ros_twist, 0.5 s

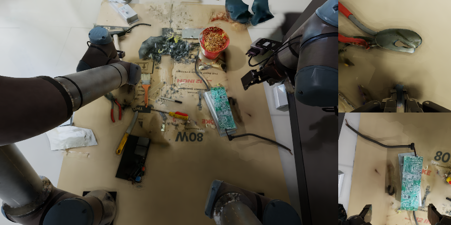R 420 -287 276, 15 2 -99, -17 98 -1, 87. L 598 276 16, 0 0 -100, 68 73 0, 12. Camera 100 14 779, 39 1 -92, 1 -100 0

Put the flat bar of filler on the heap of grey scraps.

right_twist: {linear: {x: 0.000, y: 0.000, z: 0.000}, angular: {x: 0.00, y: 0.00, z: 0.00}}
right_gripper: {position: 0.088}
left_twist: {linear: {x: 0.000, y: 0.000, z: 0.067}, angular: {x: 0.00, y: 0.00, z: 0.00}}
left_gripper: {position: 0.000}
